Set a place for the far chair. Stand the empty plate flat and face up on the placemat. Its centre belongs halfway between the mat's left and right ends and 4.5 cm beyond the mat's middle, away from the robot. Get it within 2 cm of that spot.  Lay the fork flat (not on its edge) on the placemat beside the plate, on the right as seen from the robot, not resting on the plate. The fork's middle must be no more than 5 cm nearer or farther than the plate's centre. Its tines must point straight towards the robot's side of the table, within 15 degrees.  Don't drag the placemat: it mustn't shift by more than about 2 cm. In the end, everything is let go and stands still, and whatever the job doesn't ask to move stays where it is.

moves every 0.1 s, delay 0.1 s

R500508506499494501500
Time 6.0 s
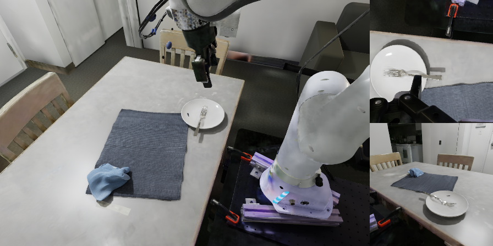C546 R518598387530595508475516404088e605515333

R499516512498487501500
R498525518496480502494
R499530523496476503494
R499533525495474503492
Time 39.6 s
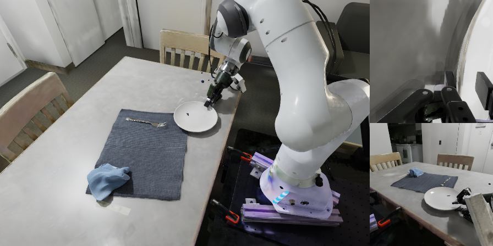C546 R523682449449557435463418457028e547557412

R491503494
R493503496
R494502498
R496502499503501501500
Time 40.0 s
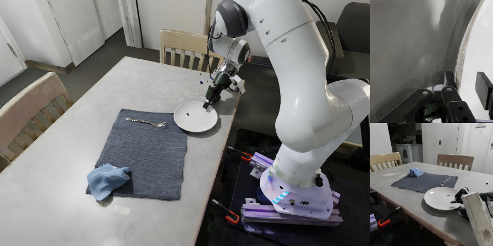C546 R522683447449557435463418457028e546557411

R497502500503501501500
R497502500
R496502501
R497502500
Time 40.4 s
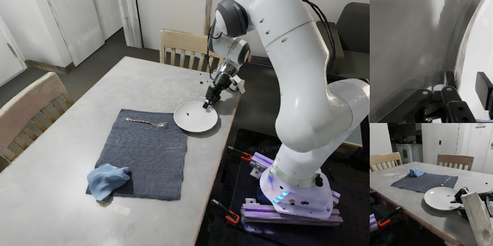C546 R522683447449557436463418457028e546556411

R498501500
hold
hold
hold
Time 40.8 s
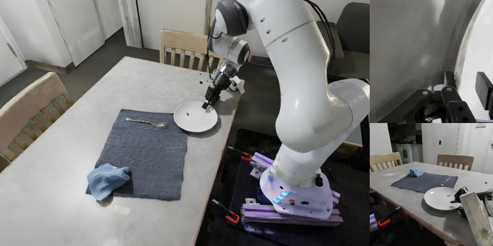C546 R521683447448558437463418455028e546556410

hold
hold
R500501500499500500472
R500501500499500500472
R500501500499500500475
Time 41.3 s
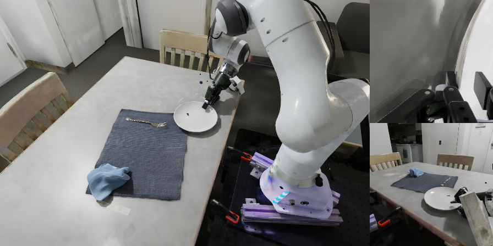C546 R521683447448558437463418455020e546556410

R500500500499500500484
R500500500499500500492
R500500500499500500492
R500500500499500500492
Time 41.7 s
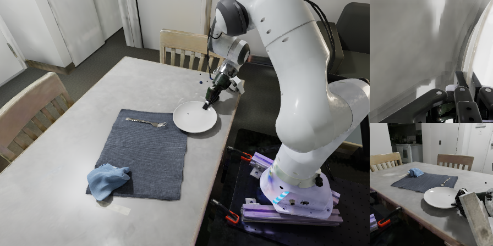C546 R521683447448558437463418455008e546555410

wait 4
R500494500
R500487501
R499481500
R499475500
R498469498
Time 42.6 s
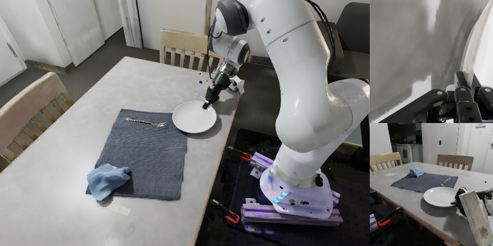C546 R520682447447557437464418456007e546555410

R497465494
R495460488
R493458483
R496464483
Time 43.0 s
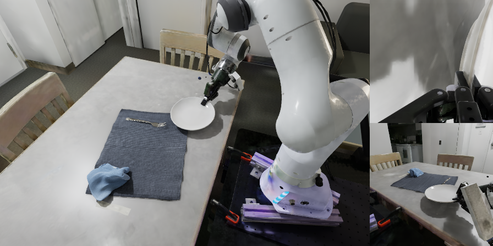C546 R518676448447557438464418455006e546551408

R500472485
R504480488
R506485491
R506487492
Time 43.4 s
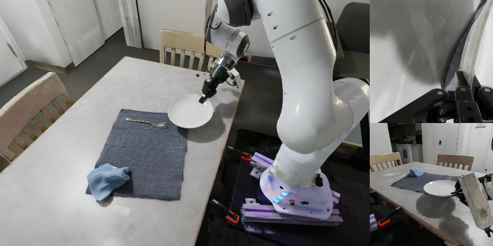C546 R516672445447557438464418455006e546547405

R504488494
R501490496
R500493498
R499497499
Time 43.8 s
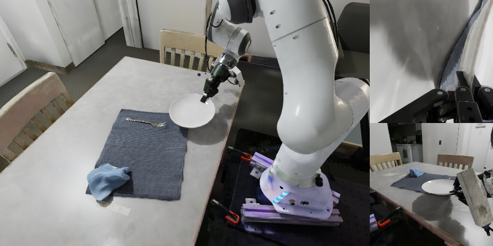C546 R518669444448558437463418456006e546545403

hold
R500502500
R501502501
R501502501
R500502502
R500502502
R500502501
R500502502
R500502502
R500502502
R500502502
R500502502
R500501502
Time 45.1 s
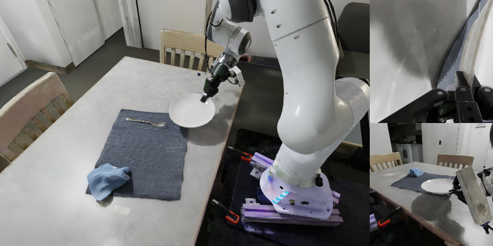C546 R518668443448558437463418456006e546544403

R500500502
R500500502
hold
hold
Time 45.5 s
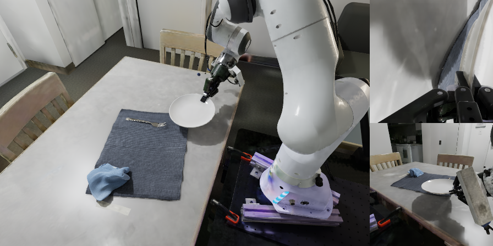C546 R518669443448558437463418456006e546544403

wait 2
R490499493500502501493
R480499485501504501493
R469499476501507501493
R459498468501510501493
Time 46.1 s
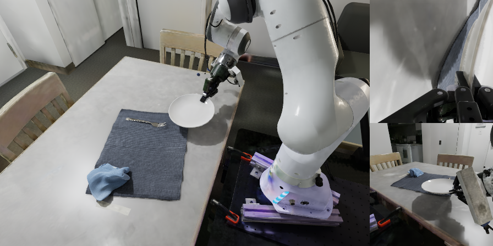C546 R516669443447557437463418457006e546544403

R460497468501510500493
R460495467501511499493
R460493467502513498493
R465493470502513498493
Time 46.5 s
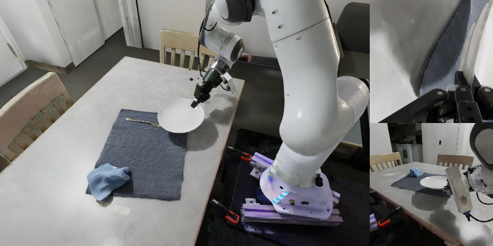C546 R505670435443556439462417459006e543541398

R465492467502513498493
R464492465501513499493
R468493468501512499493
R467493467501513498493
